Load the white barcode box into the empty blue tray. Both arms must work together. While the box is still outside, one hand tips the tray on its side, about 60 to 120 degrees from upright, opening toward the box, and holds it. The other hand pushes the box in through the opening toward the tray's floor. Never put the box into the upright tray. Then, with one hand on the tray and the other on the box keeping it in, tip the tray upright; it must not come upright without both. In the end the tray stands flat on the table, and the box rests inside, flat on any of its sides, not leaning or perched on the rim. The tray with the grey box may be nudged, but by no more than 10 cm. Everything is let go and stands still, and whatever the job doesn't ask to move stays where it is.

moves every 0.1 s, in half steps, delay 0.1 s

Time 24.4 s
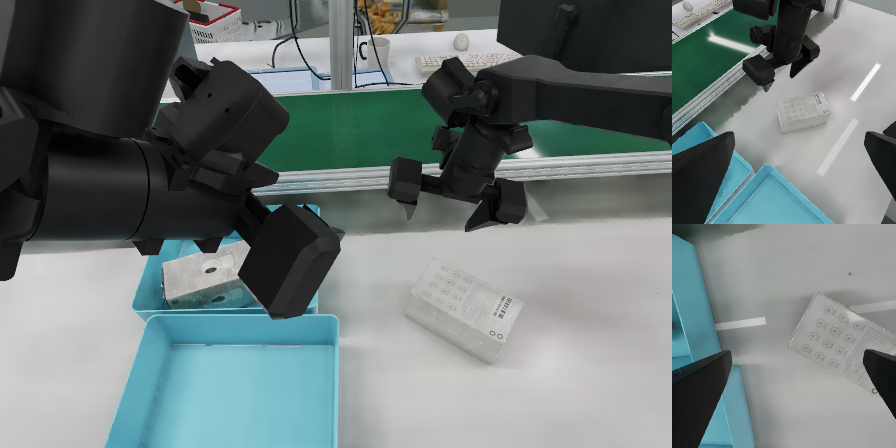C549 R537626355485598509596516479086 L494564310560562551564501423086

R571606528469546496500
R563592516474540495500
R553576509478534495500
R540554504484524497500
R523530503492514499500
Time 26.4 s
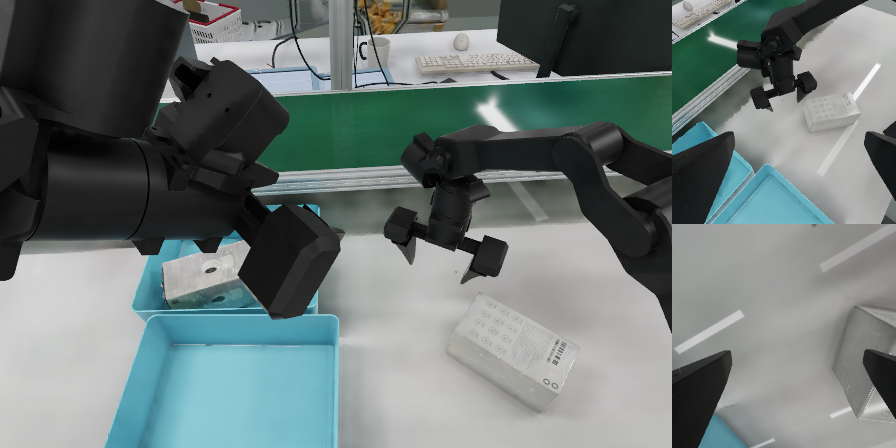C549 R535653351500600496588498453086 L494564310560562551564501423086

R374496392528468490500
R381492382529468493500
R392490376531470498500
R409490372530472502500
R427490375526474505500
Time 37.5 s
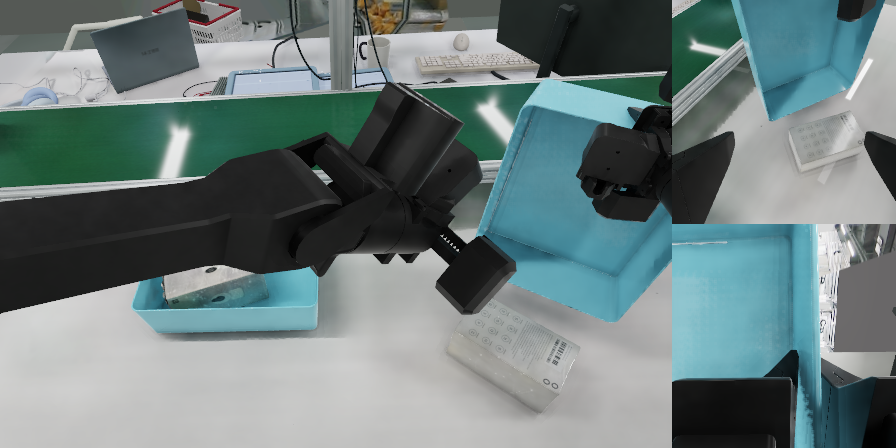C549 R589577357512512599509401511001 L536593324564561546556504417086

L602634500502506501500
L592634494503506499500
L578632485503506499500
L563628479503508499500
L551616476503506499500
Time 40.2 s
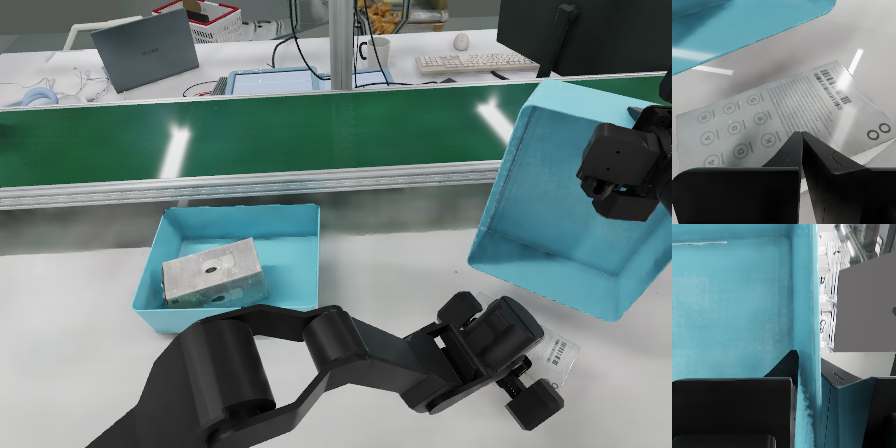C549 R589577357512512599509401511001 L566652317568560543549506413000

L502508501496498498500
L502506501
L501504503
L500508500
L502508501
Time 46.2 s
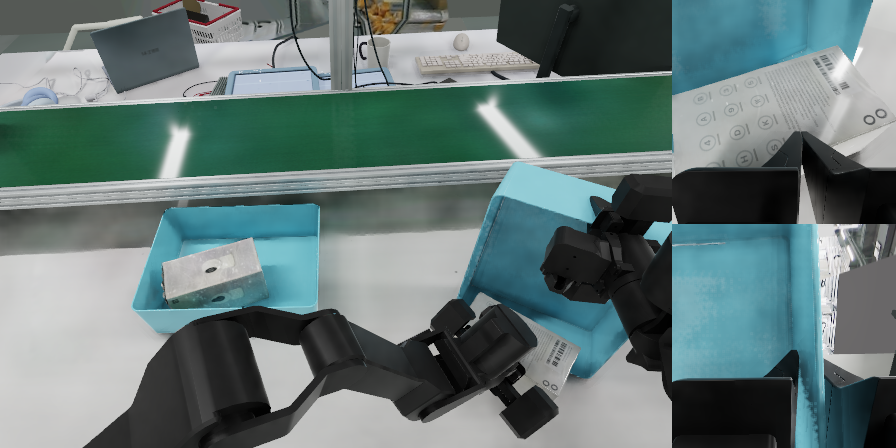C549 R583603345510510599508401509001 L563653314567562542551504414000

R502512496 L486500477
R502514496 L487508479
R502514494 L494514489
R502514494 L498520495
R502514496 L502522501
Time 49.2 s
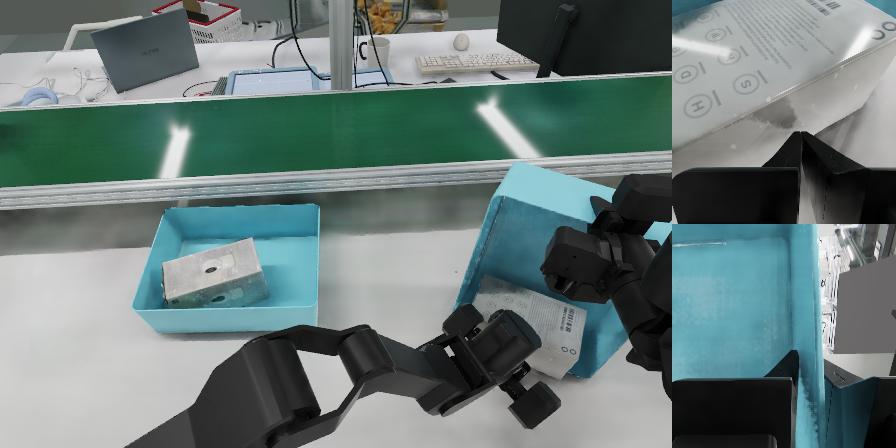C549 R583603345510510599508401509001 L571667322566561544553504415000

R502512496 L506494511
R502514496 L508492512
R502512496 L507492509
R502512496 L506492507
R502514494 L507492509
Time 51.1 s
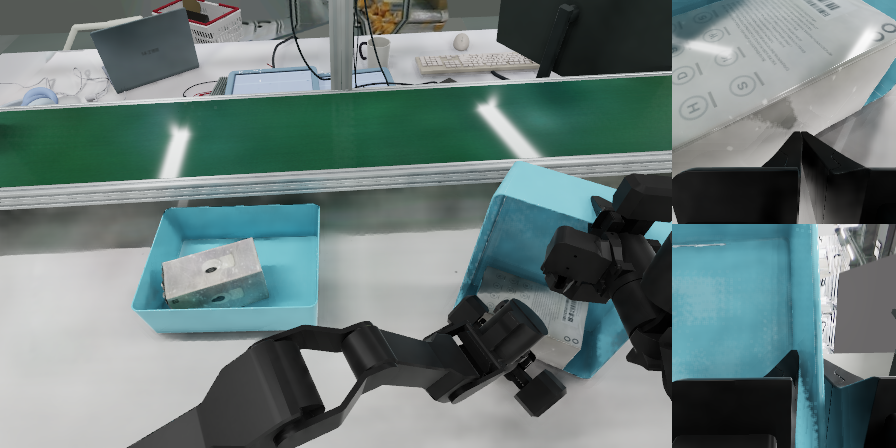C549 R583603345511510599508401509001 L574667326566561544554504416000

R502516494 L503496499
R502514496 L503496499
R500514496
R501514494
R502514496
R502514496
R502514496
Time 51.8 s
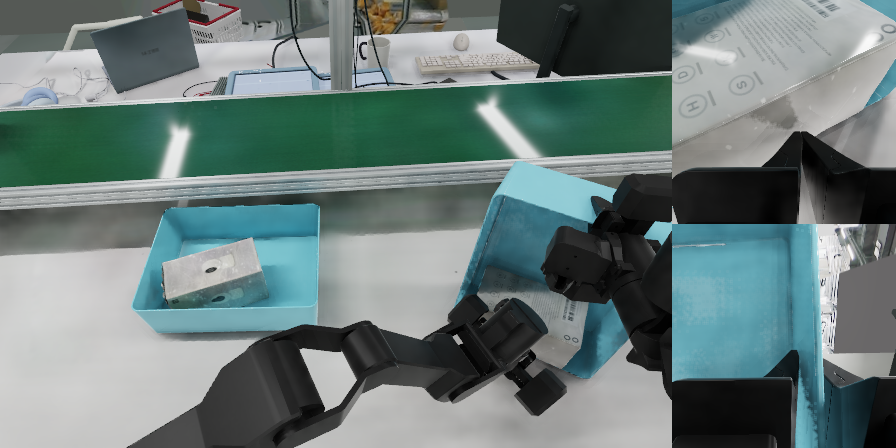C549 R583603345511510599508401509001 L574667326566561545554504416000

R505508504490500502499 L501494503
R508500512485500504499 L502494505
R511492520484500506499 L504490506
R507496514489500506499 L502494505
R506492516491498507499 L503494503500498500500
R510488517489498506499 L502490505
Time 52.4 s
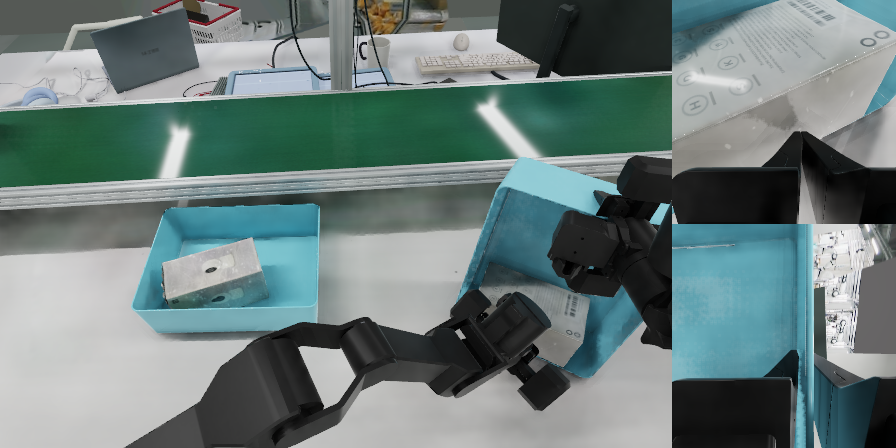C549 R585603347511522597511403521002 L575665328566560545554504416000

R510484522486498507499 L502492505
R510484522486500507498 L501490507
R506486516491500505498 L500496504
R507490503491500505498 L500496489499502502500
R511492494491500507498 L497496477501504503500
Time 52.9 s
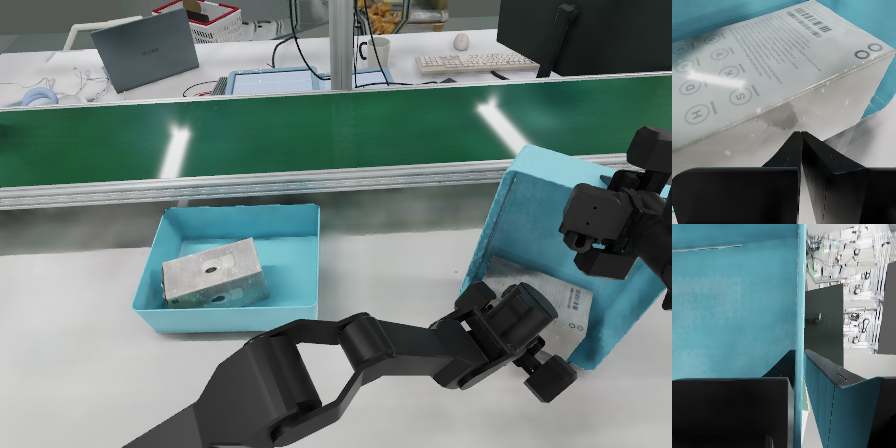C549 R588601351510533594516406531003 L576661329566559546554504416000

R512492492488500508498 L495496470501506503500
R508492492491502507498 L494500478
R504494486494502504498 L493502480499504502500
R500498480497502503497 L491506475500506500500
R501500477497502503497 L491508470502506501500
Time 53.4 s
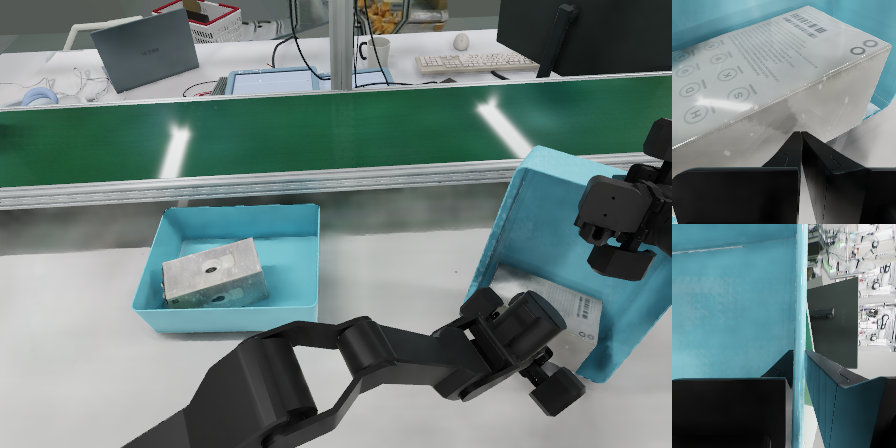C549 R590599348510540591520410538004 L577658323568559543551504414000

R501500477 L492510473501506503500
R502500475498502504497 L494508473
R500502474 L489508474501504503500
R499502471497502503497 L492510468501506503500
R498502473 L493508471502506501500
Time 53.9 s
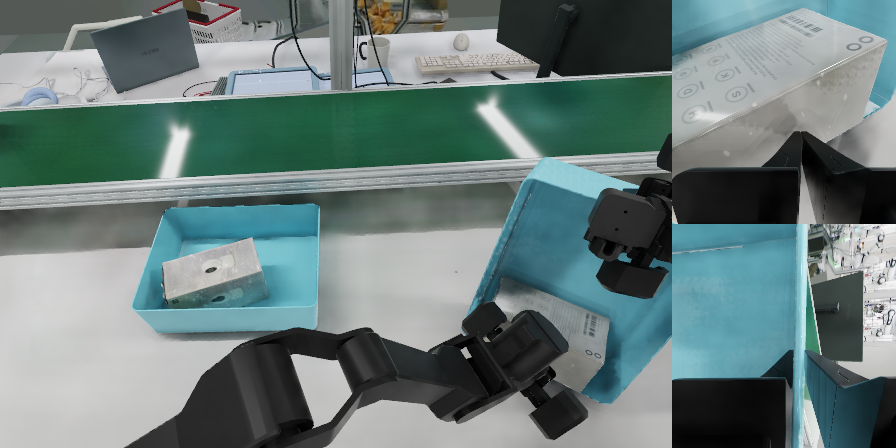C549 R591600342511543590522411540004 L576658315571558541546505412000

R498500475498502504497 L492508473502506501500
R500502474 L490510472501506503500
R501500472497502503497 L491508470501506503500
R500500474 L491508475501506503500
R499500476498502504497 L492508473501506503500
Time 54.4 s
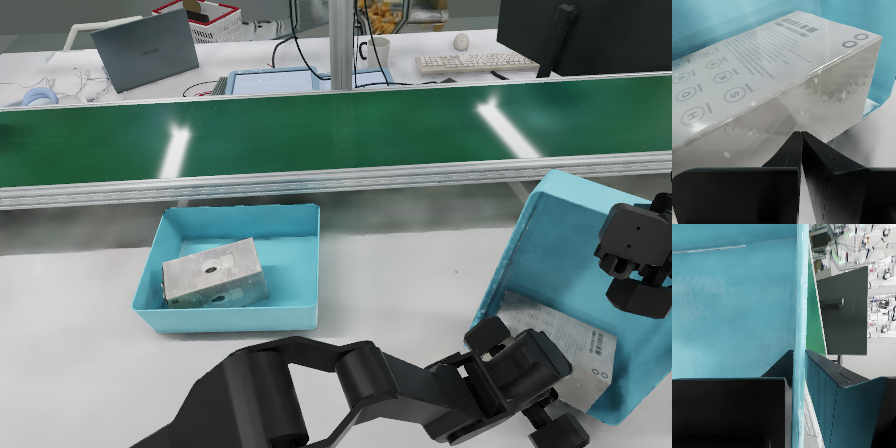C549 R591600335512545589524412541004 L575657308573557537541507409000

R500500474498502504496 L493510471502506501500
R501502472497502503496 L493508471502506501500
R500502474497502503496 L492508473502506501500
R502512486496502505496 L493518482504508502500
R507524494494502504496 L493528486504508502500
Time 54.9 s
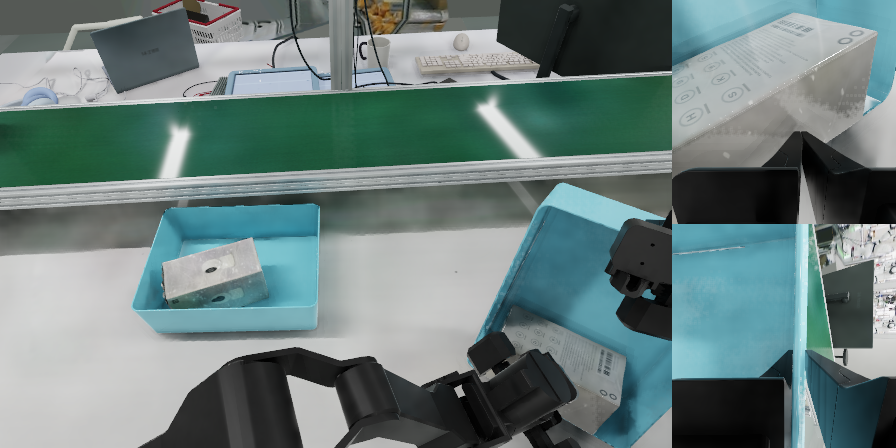C549 R592600329513547587526413543004 L575657301576555534536508407000

R508528497494502504496 L495530487504508500500
R503518497 L495522491
R507510509498500504496 L498512499
R512510518498500506496 L499506506501500503500
R515512522 L503504508502502501500
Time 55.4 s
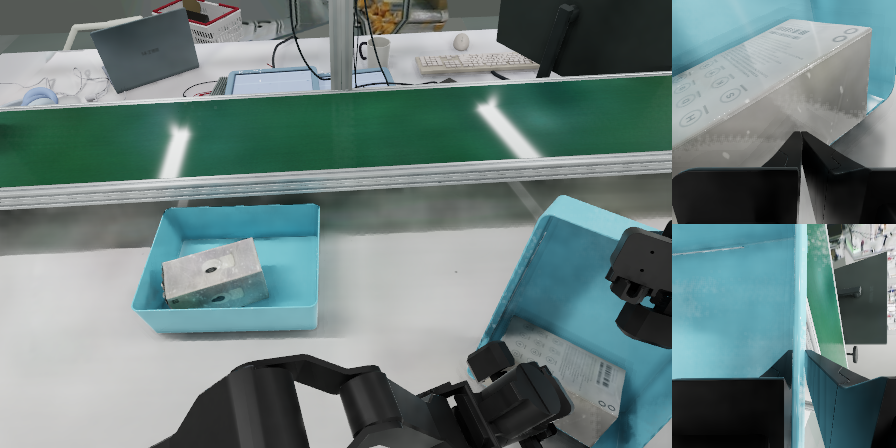C549 R594605329513551585529416545004 L575660299578554532532510406000

R511510520497498503496 L501504507
R514514519497500503497 L501504507
R514516519496500505497 L499504506
R515516522 L501502509502500501500
R514516519497500503498 L501502509
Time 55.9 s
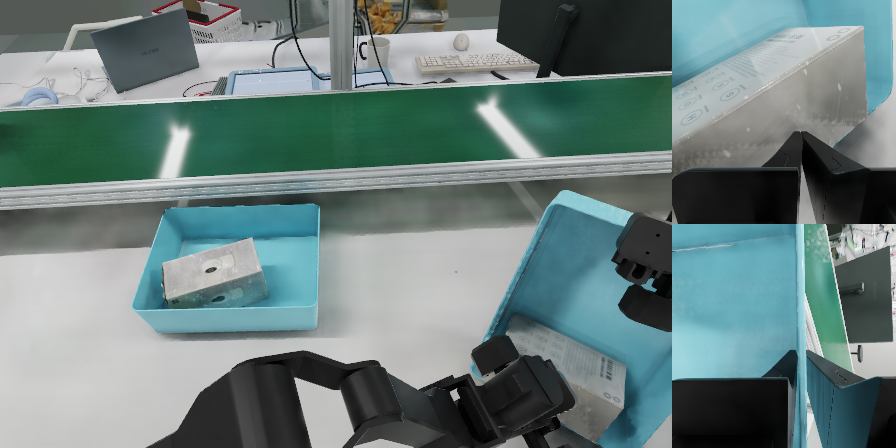C549 R598606335512551585532417545003 L576659301579553532531511405000

R512516518497500503498 L501500507
R512520518496500505498 L501500507
R514520519496500505498 L501500509
R512520518496500505499 L501500509502500501500
R513522516491500505499 L501500507
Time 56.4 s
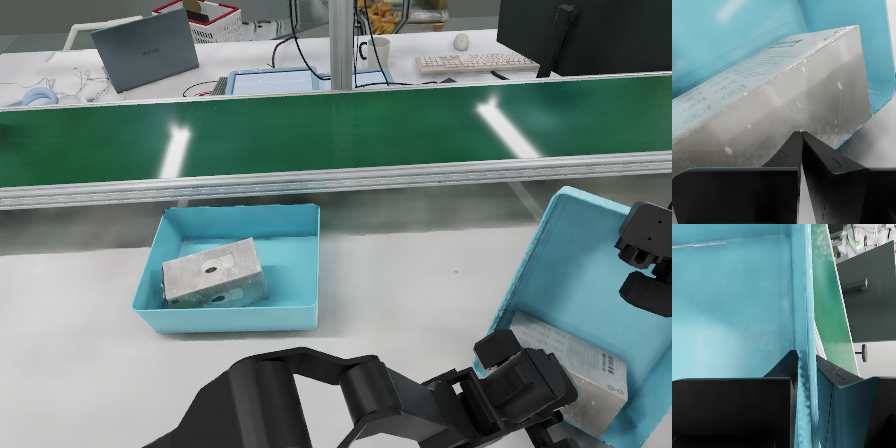C549 R602609340512552585535418546002 L577657303579552532530512405000

R514520517491500507499 L501500507
R514522519489500506499 L502498510
R513522516489500506499 L501500509
R513522516489500506499 L501502507
R513524516488500508499 L501502507501500503500
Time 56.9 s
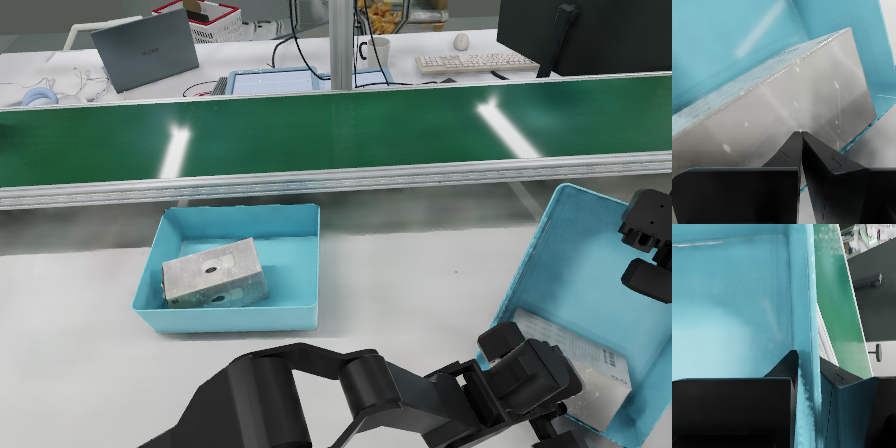C549 R605612346509557581538423550001 L579655305579551532530513406000

R513526516488498508499 L502500510
R512524514489498506499 L501502507
R512524514489500506499 L501504507502498501500
R511524515488500508499 L501504509
R513528514488500508499 L503504508
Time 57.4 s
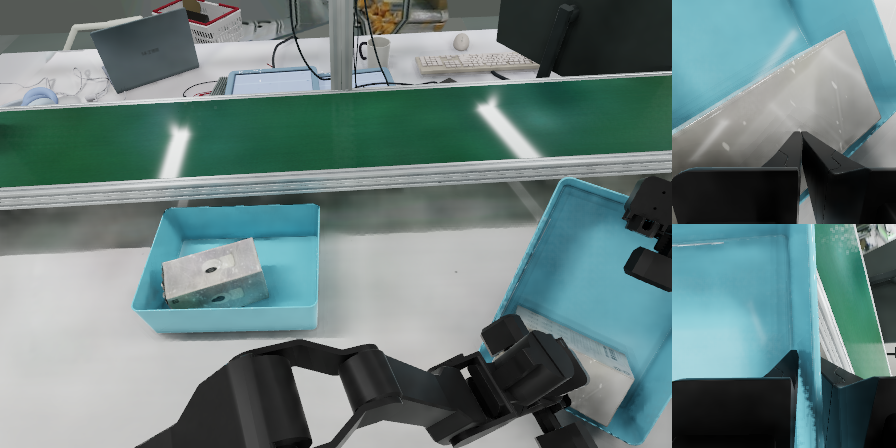C549 R609615351506563577542428556001 L580654307579551533531514406000

R512526514488500508499 L501504509
R512526514488500508499 L501504507
R512526514488500508499 L501504507
R513528514488500508499 L501506507
R511528511488500508499 L501506507
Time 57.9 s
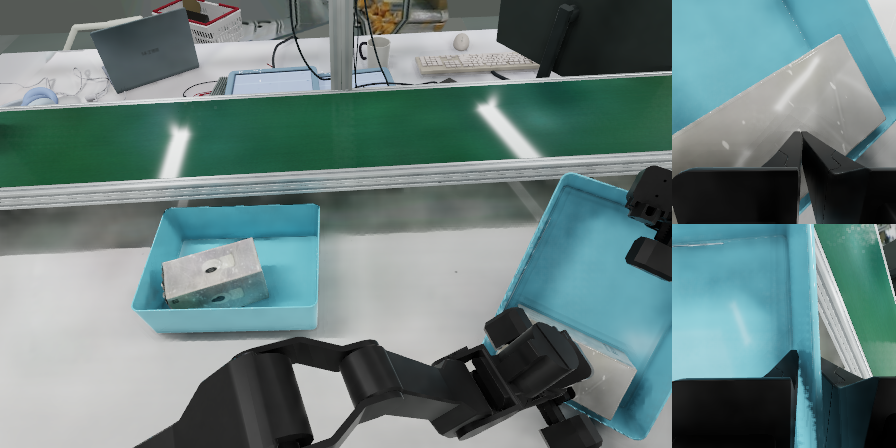C549 R612619356502569572546435561001 L581652309579550534531514406000

R511528511489500506499 L501506507
R511530511488500508499 L501506507
R510530513488500508499 L501506507
R511530511488500508499 L501506507502500501500
R509532510488500508499 L501508507
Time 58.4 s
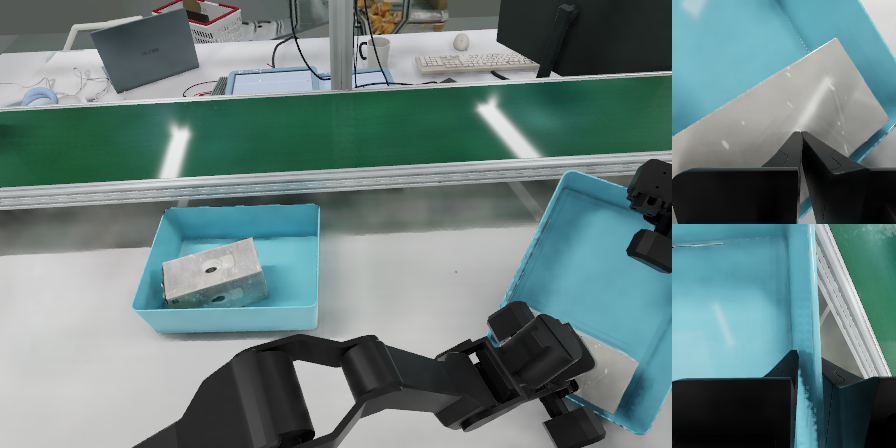C549 R615624360498574567549442565001 L583651311580550534531514406000

R511530511488500508499 L501508507
R509530510488500508499 L501508507
R509528508488500508499 L499510506
R508530508488500508499 L499510506
R508532508486500507499 L501510507
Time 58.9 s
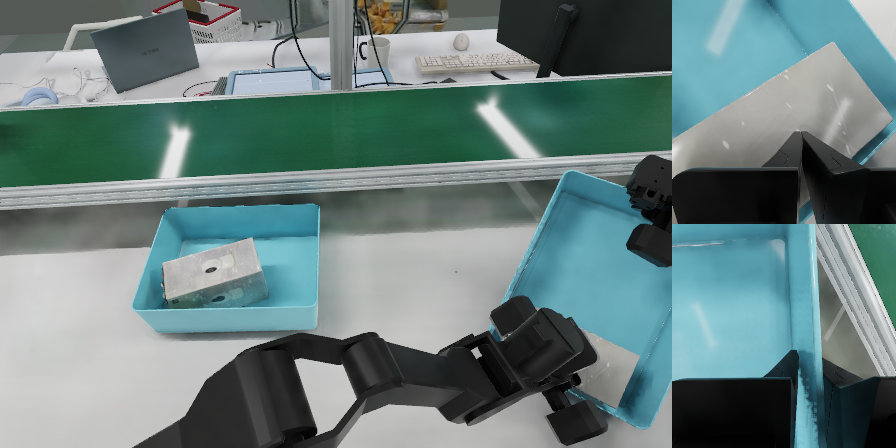C549 R618629364494579561552450569001 L584651313580549534531515406000

R509534508486500507499 L501510507499498502500
R511530509488500508499 L499512508
R506532507488500508499 L500510504
R507534505488500508499 L501510507
R506534507488498508499 L500512511
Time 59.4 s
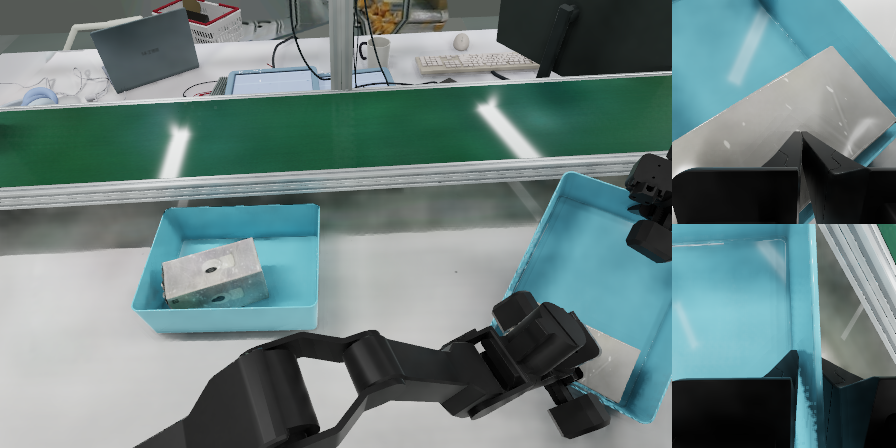C549 R621635367490583555554458573001 L585650315580549535532515407000

R508532506488500508499 L501512509
R507532505488500508499 L501512507498498504500
R505534504487500510499 L501512507
R506532507487500510499 L499516506
R507534505488500508499 L499514506
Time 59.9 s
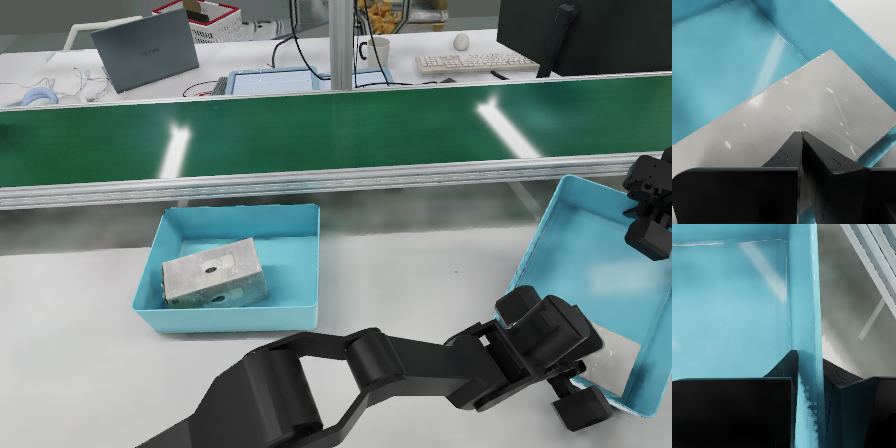C549 R623641370485586548556467576001 L587650317579549536533515407000

R503534503488500508499 L499516506
R504536502488500508499 L499516506
R503534503488500508499 L499516506
R503532503488500508499 L499516506498498504500
R502534501487500510499 L499516506
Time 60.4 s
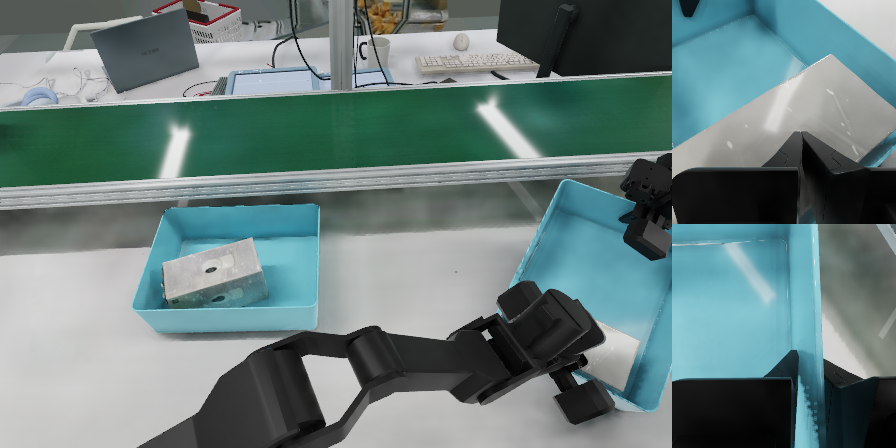C549 R625647373481589541558476578001 L588650319579549536533515407000

R501534503487500510499 L499518506
R501536503488500508499 L499518506
R499534502488500508499 L499516508
R500534500488500508499 L500516504
R498534499488498508499 L498518506
